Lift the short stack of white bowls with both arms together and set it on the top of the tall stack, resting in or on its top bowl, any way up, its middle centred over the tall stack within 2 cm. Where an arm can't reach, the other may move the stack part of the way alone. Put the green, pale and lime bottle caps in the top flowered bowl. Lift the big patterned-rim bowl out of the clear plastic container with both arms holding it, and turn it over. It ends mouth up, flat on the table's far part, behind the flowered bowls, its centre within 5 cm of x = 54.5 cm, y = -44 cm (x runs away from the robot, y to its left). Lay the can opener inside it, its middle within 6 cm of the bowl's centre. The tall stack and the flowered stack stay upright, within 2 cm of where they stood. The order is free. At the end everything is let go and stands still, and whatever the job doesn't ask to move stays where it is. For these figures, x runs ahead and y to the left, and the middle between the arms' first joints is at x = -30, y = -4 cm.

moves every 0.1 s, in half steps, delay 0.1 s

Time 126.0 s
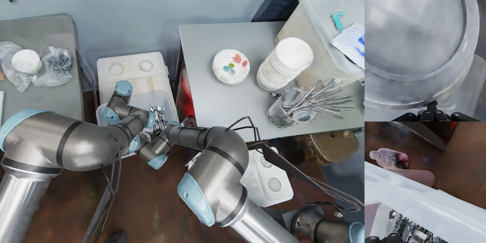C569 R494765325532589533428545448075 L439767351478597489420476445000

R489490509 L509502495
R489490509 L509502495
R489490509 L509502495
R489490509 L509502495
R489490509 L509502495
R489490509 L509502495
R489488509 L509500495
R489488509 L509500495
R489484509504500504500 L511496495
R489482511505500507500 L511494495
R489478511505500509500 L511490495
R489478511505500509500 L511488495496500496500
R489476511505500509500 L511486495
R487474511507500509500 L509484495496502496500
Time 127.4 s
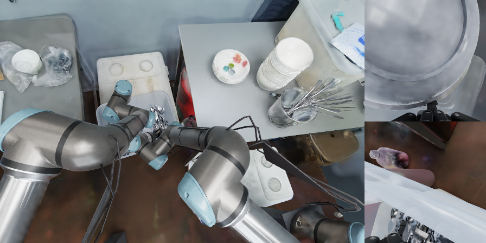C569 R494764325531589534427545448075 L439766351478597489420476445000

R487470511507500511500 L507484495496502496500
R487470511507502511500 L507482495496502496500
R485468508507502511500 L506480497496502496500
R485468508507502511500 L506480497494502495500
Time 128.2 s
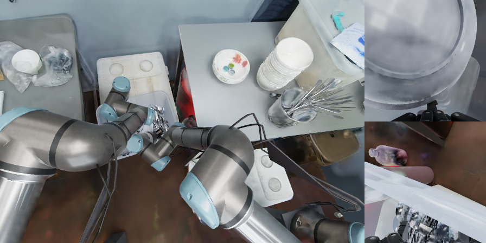C569 R494760325527589536425543450075 L439762351480597487419477446000

R483478508505502507500 L508490499
R485480508505502507500 L508494497
R485484508504500504500 L507498495
R485486508504500504500 L507500495
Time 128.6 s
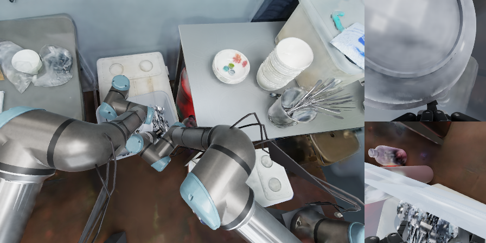C569 R494759325526589536424542451075 L439760352481597488418477447000

R487486509 L507502495
R487486509 L509502495
R487486509 L509502495
R487488509 L509502495
R487488509 L509502495
R487488509 L509502495
R487488509 L509502495
R487488509 L509502495
R487488509 L509502495
R487488509 L509502495
R485484508504502504500 L509498495
R485480506505502507500 L506494497496502498500
R481474506505504507500 L506486497496504496500
R479466504507506509500 L506480499494506495500
R477458503507506509500 L506470501495506493500
R477450503507508511500 L506464501493508493500
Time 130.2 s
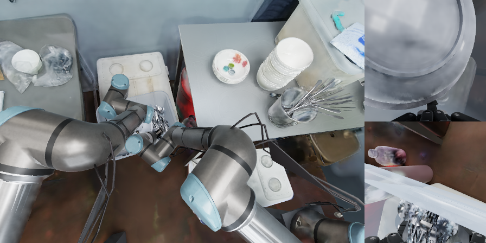C569 R493757324526589537423542452075 L439758352481597487418477448000

R479456504507506509500 L506470499494506495500
R481452506507504509500 L506466499495506493500
R481450504505504509500 L506462497493504493500
R483456506505502507500 L507470495495504493500
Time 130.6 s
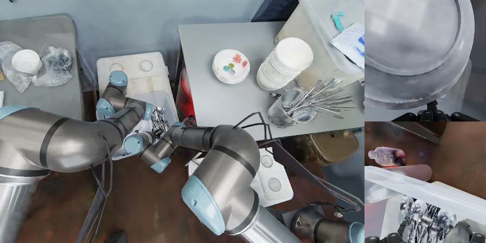C569 R492753323525589538421541454075 L438754352483598486416478450000

R485454504505502507500 L507466493493502493500
R485450504505502507500 L509464491493502493500
R487458505505502507500 L509470491494502495500
R487454505505502507500 L509466491494502495500
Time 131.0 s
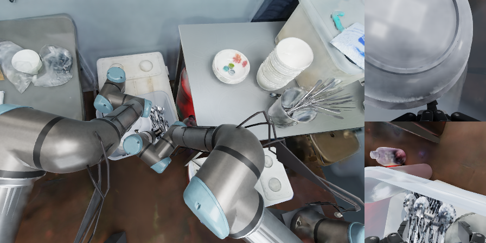C569 R492749323524589538420540455075 L438750352485598484415479452000

R488450503505502507500 L509464491495502493500
R487456505503502506500 L509470491494502495500
R490454503503502506500 L511466489495502493500
R490452501503502506500 L511464489494502495500
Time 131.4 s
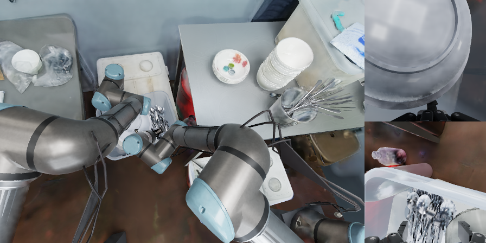C569 R492744322523589539420540456075 L438746352486598483415480452000

R490458503504502504500 L511470489494502495500
R490454501504502504500 L513468489494502495500
R492452499504504504500 L514464487494502495500
R492458501504502504500 L514472487494502495500
